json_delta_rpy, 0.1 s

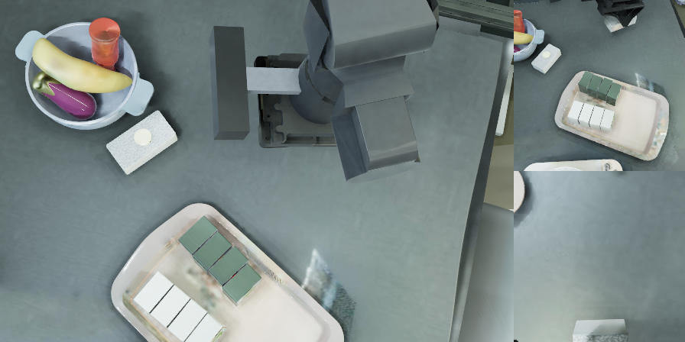R -137 -226 65, 22 3 -97, 31 -95 5, 33. L -38 136 231, -8 -73 -68, -99 11 0, 74. Camera -117 12 700, 7 -26 -96, -97 -26 0

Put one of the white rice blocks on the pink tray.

{"right": {"position": {"x": 0.0, "y": 0.8, "z": 0.4}, "rotation": {"roll": 0.1, "pitch": 0.2, "yaw": 0.0}, "grip": 0.00}}
